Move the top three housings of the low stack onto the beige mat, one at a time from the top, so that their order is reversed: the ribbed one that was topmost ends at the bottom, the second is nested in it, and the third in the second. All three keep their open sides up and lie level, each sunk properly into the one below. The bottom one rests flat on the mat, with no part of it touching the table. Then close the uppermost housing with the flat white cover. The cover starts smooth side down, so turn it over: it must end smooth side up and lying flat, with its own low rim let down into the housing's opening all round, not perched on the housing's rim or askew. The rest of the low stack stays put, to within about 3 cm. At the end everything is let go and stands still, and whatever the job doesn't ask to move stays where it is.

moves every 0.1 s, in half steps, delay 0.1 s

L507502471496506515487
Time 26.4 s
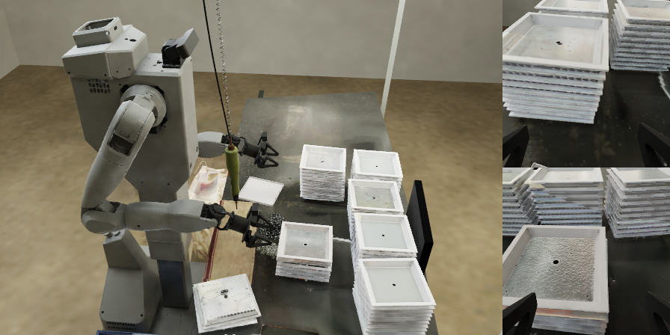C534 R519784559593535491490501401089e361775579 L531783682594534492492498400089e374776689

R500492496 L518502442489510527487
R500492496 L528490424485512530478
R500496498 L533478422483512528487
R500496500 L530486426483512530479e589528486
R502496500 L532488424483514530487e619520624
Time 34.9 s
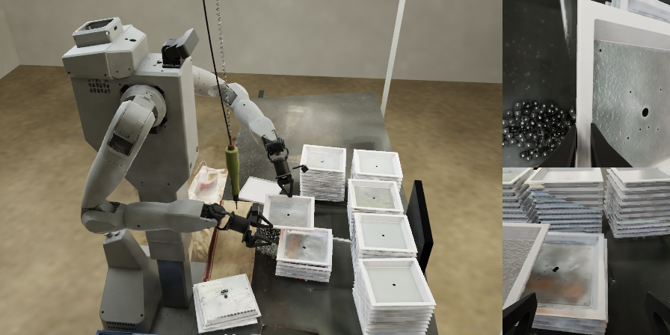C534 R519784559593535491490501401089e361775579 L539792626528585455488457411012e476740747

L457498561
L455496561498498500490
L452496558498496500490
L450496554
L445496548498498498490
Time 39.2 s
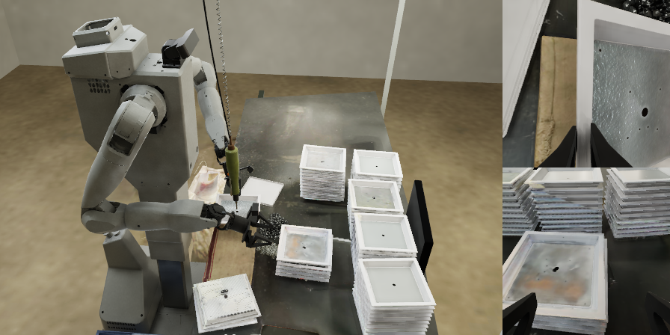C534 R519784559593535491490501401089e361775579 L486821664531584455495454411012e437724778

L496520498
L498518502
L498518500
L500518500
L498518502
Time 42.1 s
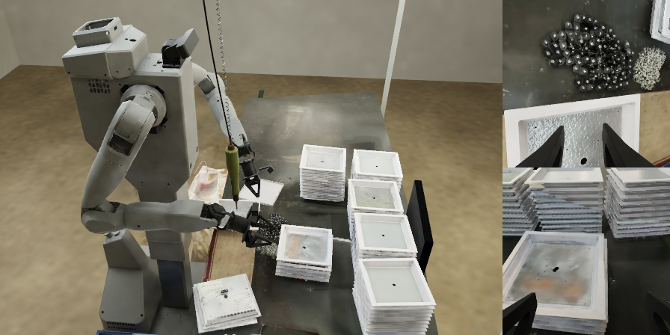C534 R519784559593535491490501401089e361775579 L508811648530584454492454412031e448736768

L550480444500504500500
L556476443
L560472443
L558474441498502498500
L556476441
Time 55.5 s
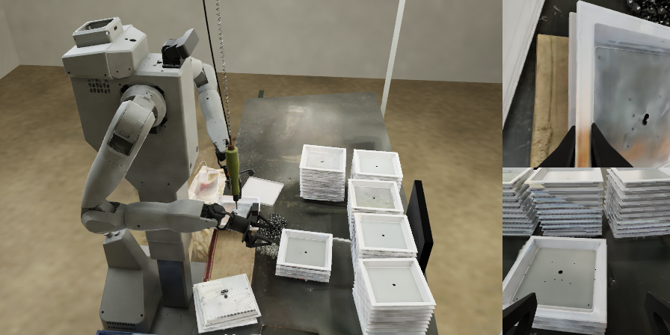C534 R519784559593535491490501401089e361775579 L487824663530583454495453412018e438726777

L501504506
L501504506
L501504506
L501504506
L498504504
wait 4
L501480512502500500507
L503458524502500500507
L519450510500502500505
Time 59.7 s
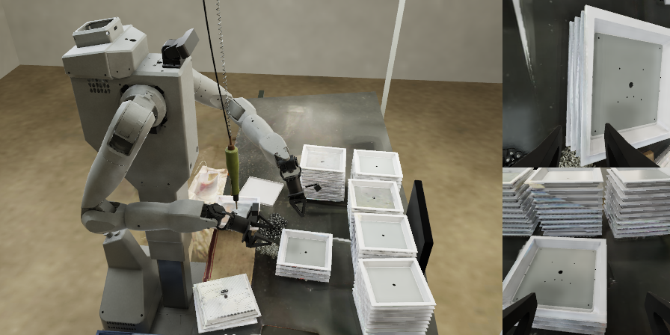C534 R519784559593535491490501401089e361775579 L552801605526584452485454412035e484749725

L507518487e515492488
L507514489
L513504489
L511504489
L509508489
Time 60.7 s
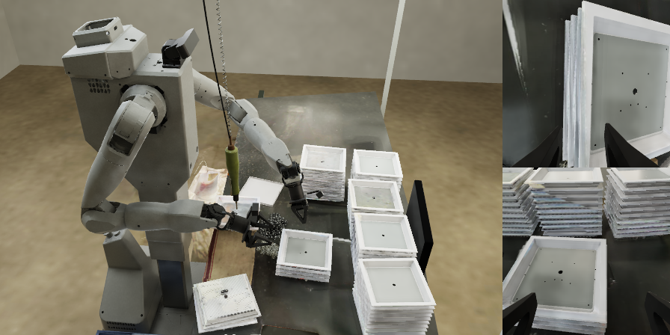C534 R519784559593535491490501401089e361775579 L553807602525584452485455412035e486749720

hold
L507514489500502500500
L510526483500504500500
L510532481
L502522486
L503516488
L503516492
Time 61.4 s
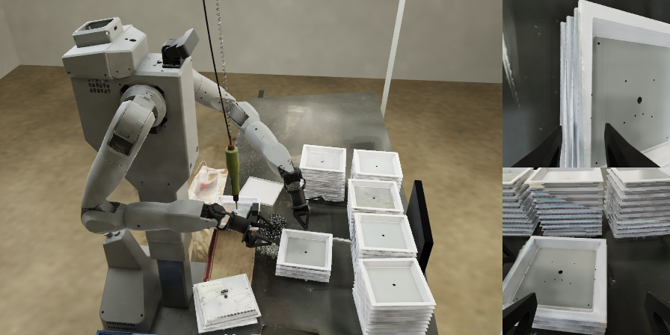C534 R519784559593535491490501401089e361775579 L555812599525584452484454413035e487750717

L503518492
L501516492
L501514492
L501514492
L501512494
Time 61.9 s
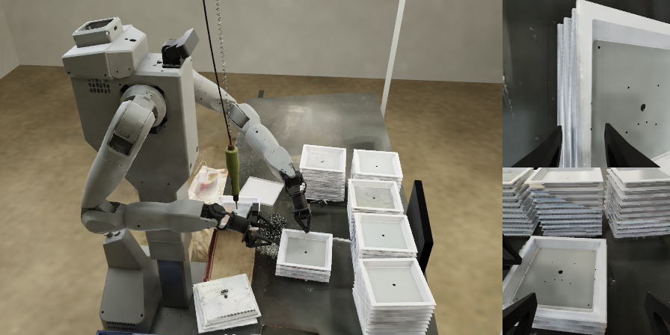C534 R519784559593535491490501401089e361775579 L556815597525584452484454413035e487751714

L500508496e508494495
L500504498e506494499
hold
L504496502
L504496502
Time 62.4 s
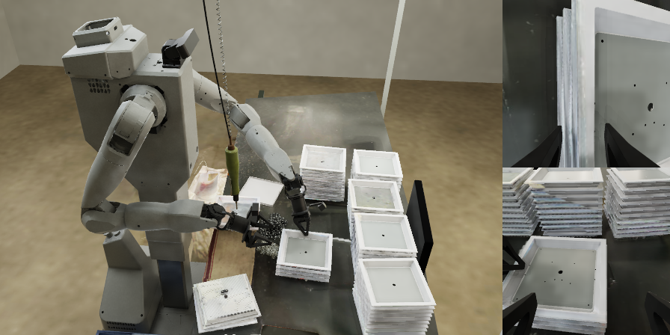C534 R519784559593535491490501401089e361775579 L556817596525584452482455412035e488751713

L502496502
hold
hold
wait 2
L500500500500502500495
L500502498500502500495
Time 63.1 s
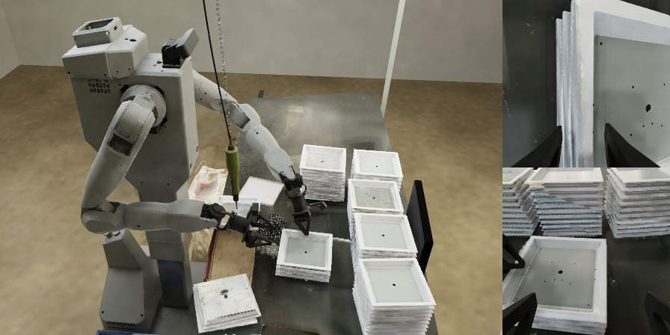C534 R519784559593535491490501401089e361775579 L556817596525584452483455412034e488751713

L502500498500500500466
L500502500502500500470
L500504502500500500484
L500502502500500500489
L500502500500500500489
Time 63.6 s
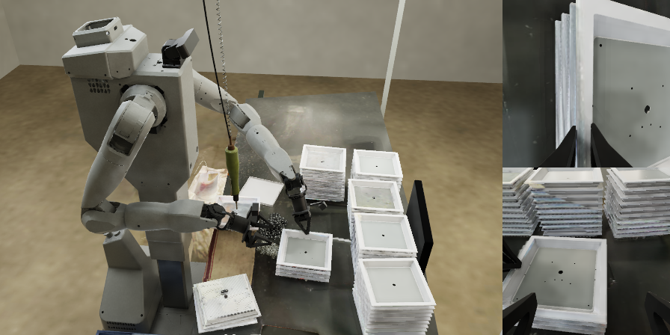C534 R519784559593535491490501401089e361775579 L556817596525584451483455413012e488750713

L498502500500500500489
L504490502
L508478503
L508454501
L510432499
L497416508
L482418522
L469452546498498500490
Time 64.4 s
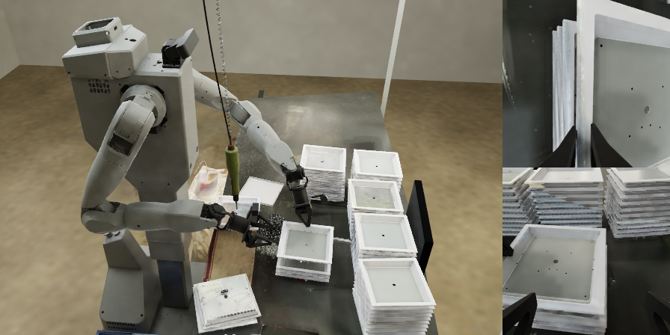C534 R519784559593535491490501401089e361775579 L555803598524584452482455412012e489748718

L467486562
L465500568500496500490
L459506567
L461500563500496500490
L463498561
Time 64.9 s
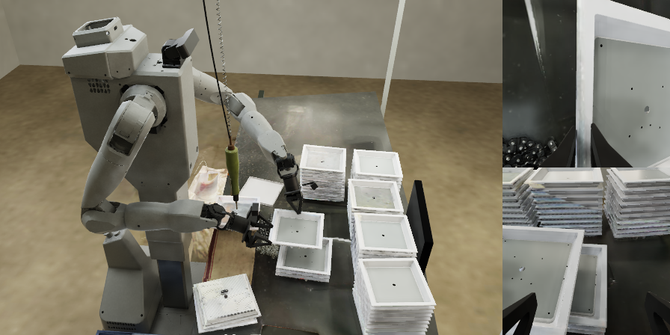C534 R519784559593535491490501401089e361775579 L547802611525585453484456412012e484745732

L465496562498496500490
L465494564
L465496562498496498490
L463496561
L458496557498496500490
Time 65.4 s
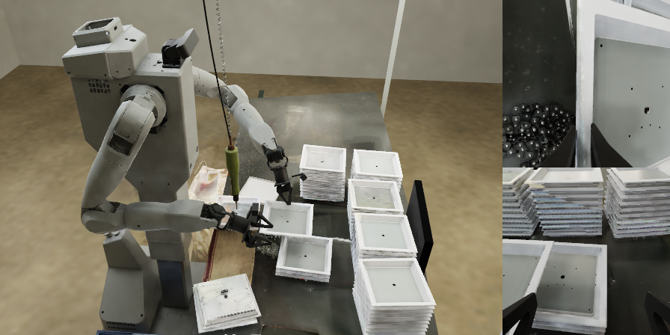C534 R519784559593535491490501401089e361775579 L538802626526585454487456411012e475741746

L456496559
L456496555
L454496553500496498490
L451498552
L445498548
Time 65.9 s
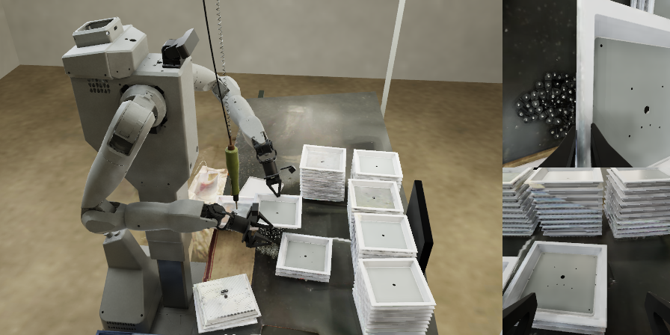C534 R519784559593535491490501401089e361775579 L527802641528585455490456411012e464735760

L441498545498498500490
L441498545
L438500539
L436500537498498500490e450476538
L433498534e450476536
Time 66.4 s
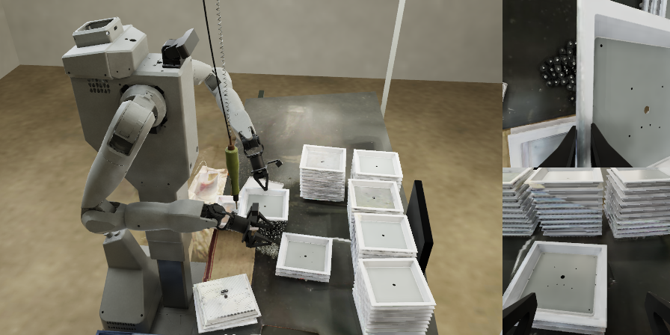C534 R519784559593535491490501401089e361775579 L513802651529585455491456411012e454728770

L429500530498498502490
L431500528500498502490
L433498530
L433500528498498498490
L433502528
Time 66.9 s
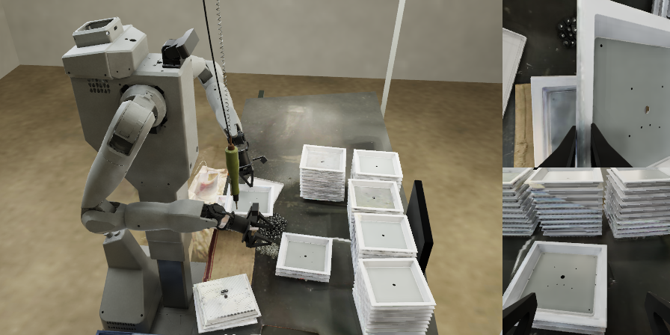C534 R519784559593535491490501401089e361775579 L499802658530585456493456411012e445722777

L456506519
L461510514
L469510512498498498490
L465508510
L469508508
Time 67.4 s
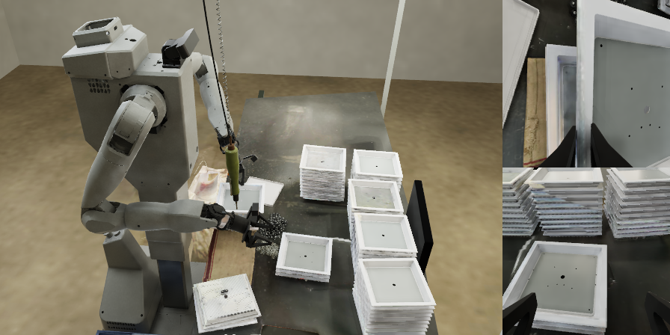C534 R519784559593535491490501401089e361775579 L489805663531584456494456411012e440717781

L482512504
L492514497
L498514498
L496514496
L491512495
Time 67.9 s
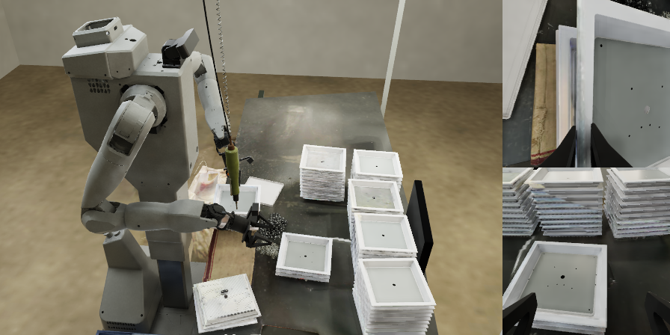C534 R519784559593535491490501401089e361775579 L486809665531585457494456410012e438716782

L491510493
L493510493
L495510494
L497504492
L497498490
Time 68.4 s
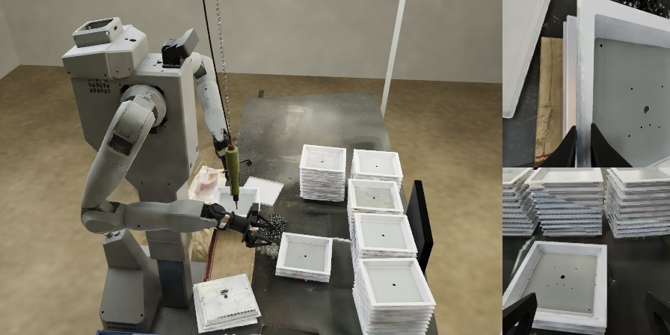C534 R519784559593535491490501401089e361775579 L485812666530585457495457410012e437717781

L499494490
L497494492
L497494492
L499496492
L499496494
L500498496
hold
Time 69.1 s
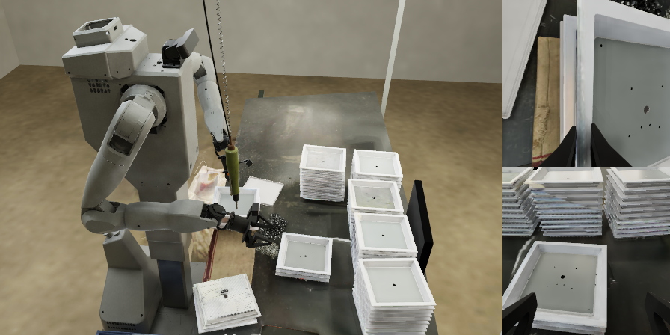C534 R519784559593535491490501401089e361775579 L485812665531585456494456411012e437718781

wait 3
L502510498500498502490
L502520498
L504524500
L502522500500500502490
L500520502
L500518502
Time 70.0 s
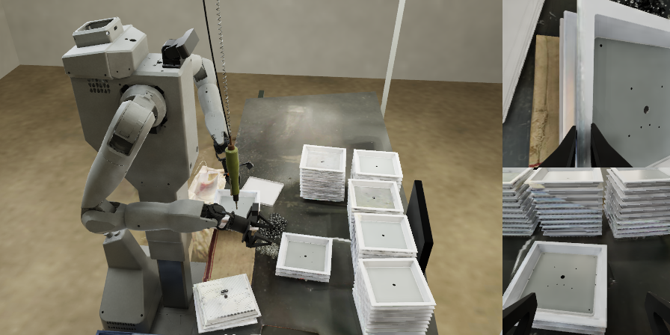C534 R519784559593535491490501401089e361775579 L486816664530585456495455411012e438721780

L498516500
L498518502
L500512502
L500506502500500502515
L500504502500500502515
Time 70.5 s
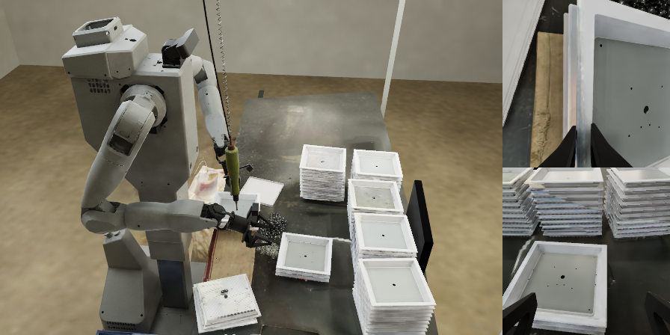C534 R519784559593535491490501401089e361775579 L485819664530585456495455411012e438722779

L500504504500500502514
L501504506
L501504506
L501504506
L500502504
hold
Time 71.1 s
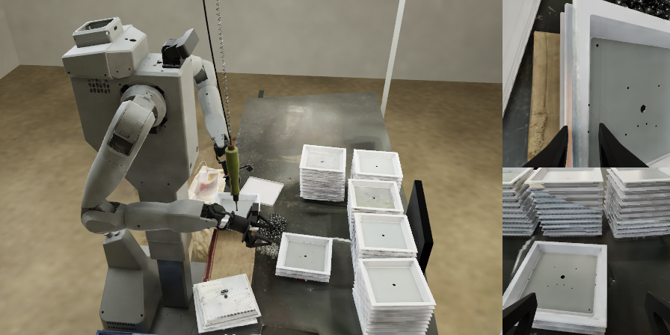C534 R519784559593535491490501401089e361775579 L485818664530584455495454411025e438722779

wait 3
L501480512500500500507
L501460524500500500507
L511456547506502495500
L529464561509504491500
L536484566513508490500
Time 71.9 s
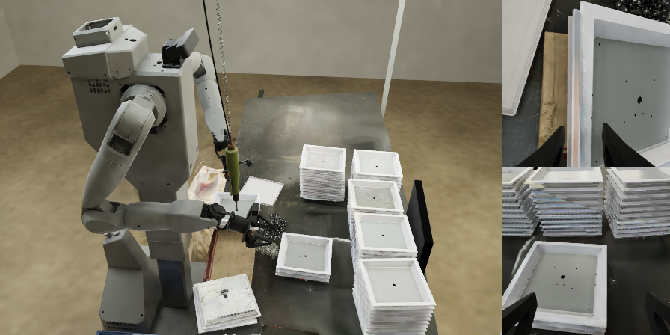C534 R519784559593535491490501401089e361775579 L485812670529585457494456410031e437715782

L540498570517510490500
L542504568517510488500
L544504568515510488500
L542504568515510488496
L544504570517510490500
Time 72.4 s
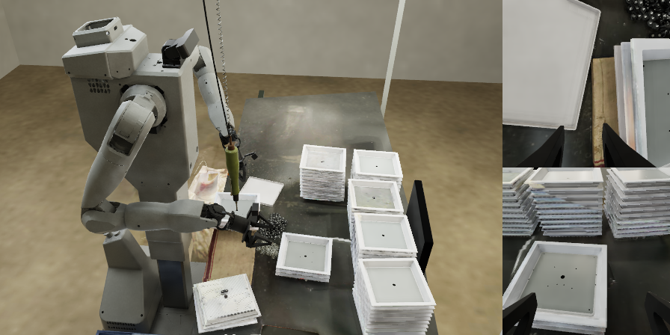C534 R519784559593535491490501401089e361775579 L493813684532588464483468407031e435707785

L542504568517510490500
L544502568517510488500
L542504568517510488500
L540504568517510490500
L542504568515510490500
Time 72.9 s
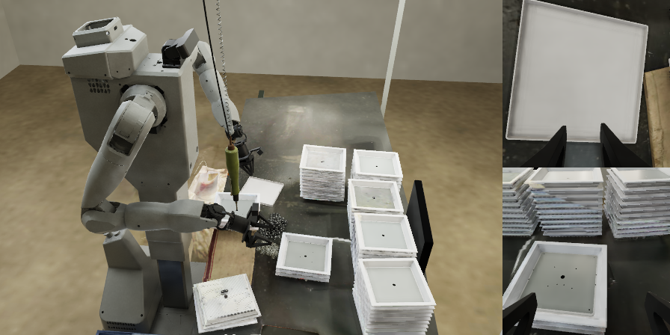C534 R519784559593535491490501401089e361775579 L503815702537589475472485405028e434701787

L542502568515510488500
L527500543509506493500
L524506536509504495500
L525510529508506495500
L527510529507508493500
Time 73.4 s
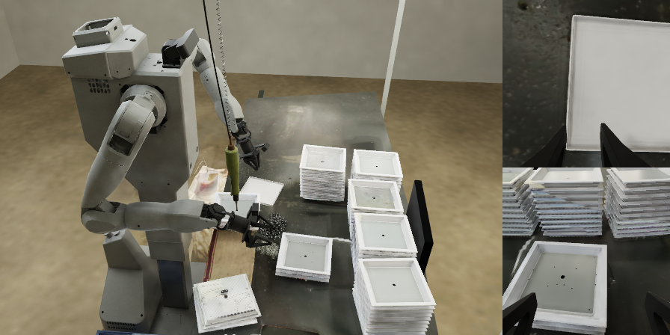C534 R519784559593535491490501401089e361775579 L510817714541589481466496406028e434699788

L520506520506504495500
L514510502
L513516492
L513518489
L513516492
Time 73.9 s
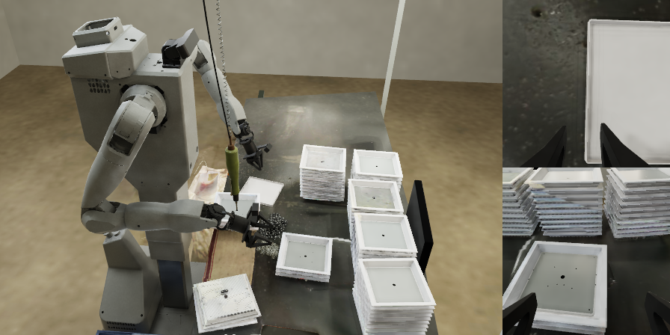C534 R519784559593535491490501401089e361775579 L514820717543589483465499406028e435701787

L512514497
L510514497
L509512495e497522494
L509512493e497520494
L501512494
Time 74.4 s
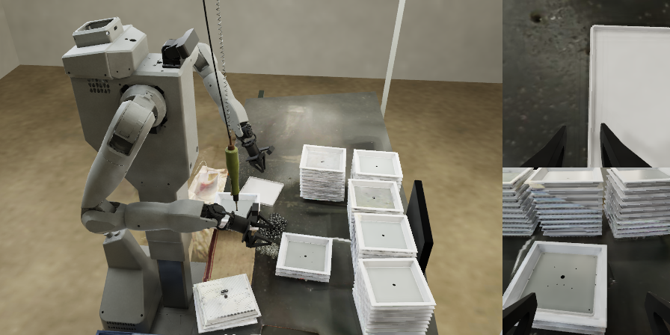C534 R519784559593535491490501401089e361775579 L519821716545588483465500406028e436704786

L486516498
L487508495
L498500496
hold
hold
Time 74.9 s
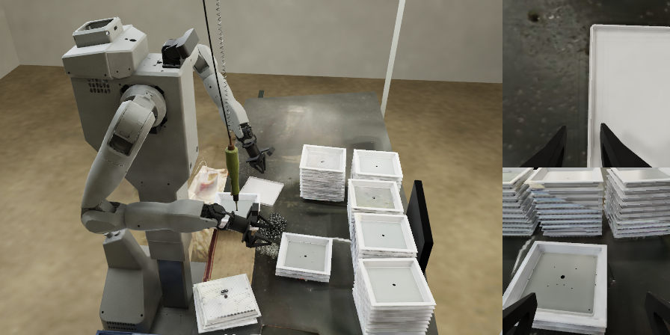C534 R519784559593535491490501401089e361775579 L517823716543589483465500407028e436706785

L507518491
L510532485500502498500
L512534481
L508530481
L507524487500502502500
L507522491
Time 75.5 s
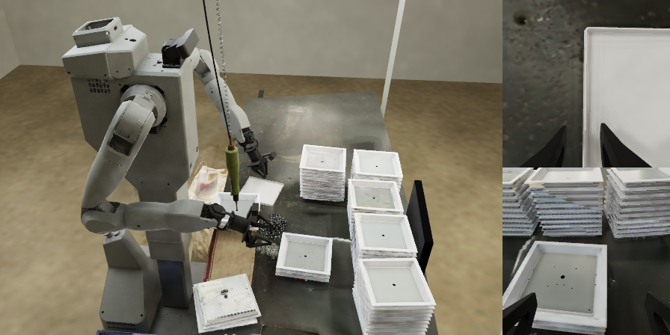C534 R519784559593535491490501401089e361775579 L519829713544588483464500407028e437712783

L505518493
L504510496
L504510496
L506512495
L506516495
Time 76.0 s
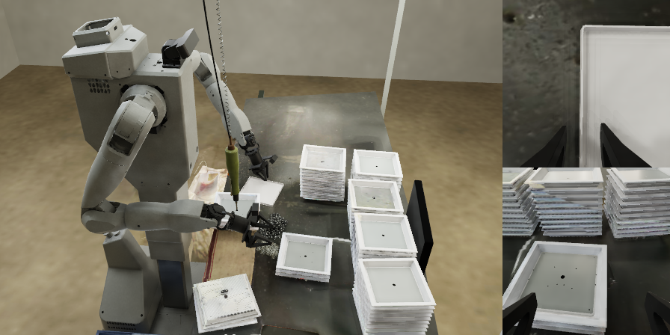C534 R519784559593535491490501401089e361775579 L520832713543589483463500407028e438715782

L503512494
L502506496500502500472
L502502498500502500472
L500502500500500500486
hold
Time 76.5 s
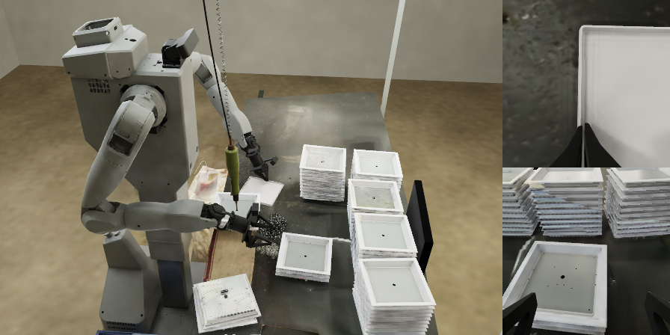C534 R519784559593535491490501401089e361775579 L521834712543589482463500407002e439715782

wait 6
L500454500
L504408500
L508372501
L521360510
L508384495
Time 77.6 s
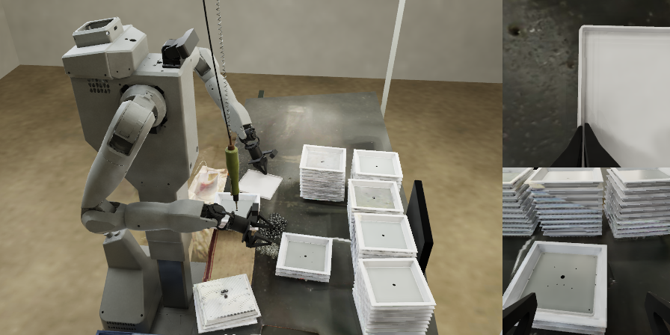C534 R519784559593535491490501401089e361775579 L520820711541589482462499407002e437709784

L487412477502502498499
L472452451500506498499
L463484436498508500499
L463498436500506500499
L458504432498506500499
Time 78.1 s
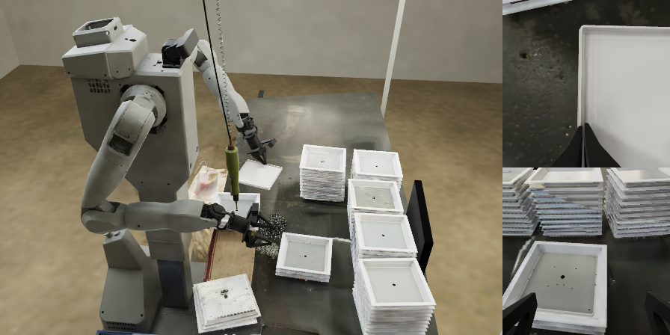C534 R519784559593535491490501401089e361775579 L517805703543588482461501408002e436702786

L460500430498506500499
L460500432498506500499
L462498432498506500499
L462498430498508500499e498550484
L462500432500506500499e496554482
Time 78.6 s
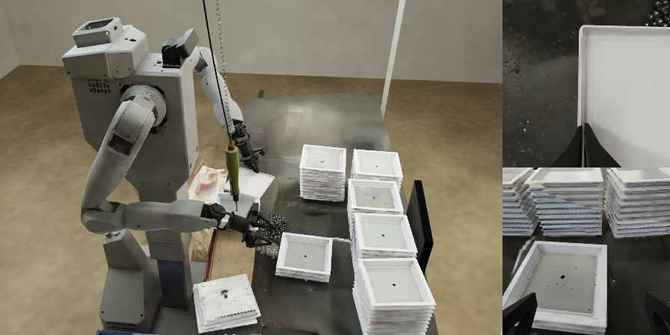C534 R519784559593535491490501401089e361775579 L507806688542589480457500410002e438710784

L458502428500506500499e496558478
L451504423496508500499
L456500432496506500499
L477498460
L485506470500502500499
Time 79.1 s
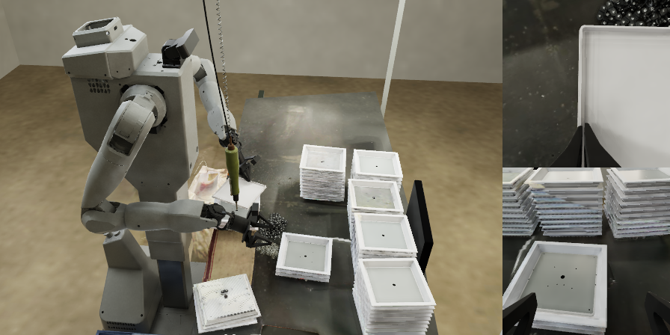C534 R519784559593535491490501401089e361775579 L497807672540589478453500412002e438723779

L489512475
L489514475500504498499
L487514477
L495508491
L500506496
